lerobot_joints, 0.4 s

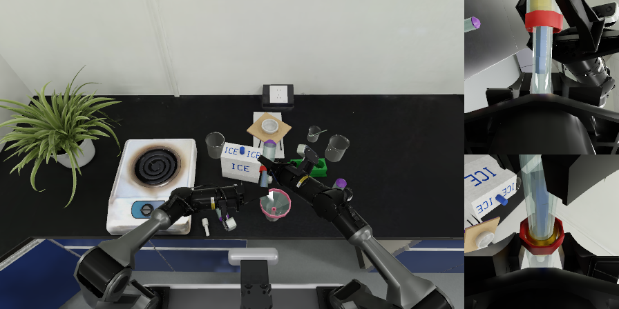R joints 30 69 -61 26 18 31, 320 -73 329, 74 58 -34, -11 60 79, 38. L joints -33 86 -54 71 -54 47, 236 -56 304, 12 -99 -3, -25 -6 97, 22. Camera -117 17 998, 57 1 -82, 0 -100 -2
{"right_j1.pos": 30.2, "right_j2.pos": 69.4, "right_j3.pos": -60.5, "right_j4.pos": 26.2, "right_j5.pos": 18.3, "right_j6.pos": 30.6, "right_grip.pos": 44, "left_j1.pos": -32.7, "left_j2.pos": 85.9, "left_j3.pos": -53.7, "left_j4.pos": 71.3, "left_j5.pos": -54.4, "left_j6.pos": 46.8, "left_grip.pos": 25}

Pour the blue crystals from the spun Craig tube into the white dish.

{"right_j1.pos": 34.7, "right_j2.pos": 65.3, "right_j3.pos": -51.0, "right_j4.pos": 25.2, "right_j5.pos": -0.8, "right_j6.pos": 23.3, "right_grip.pos": 0, "left_j1.pos": -33.1, "left_j2.pos": 86.5, "left_j3.pos": -55.8, "left_j4.pos": 72.9, "left_j5.pos": -53.5, "left_j6.pos": 58.5, "left_grip.pos": 0}
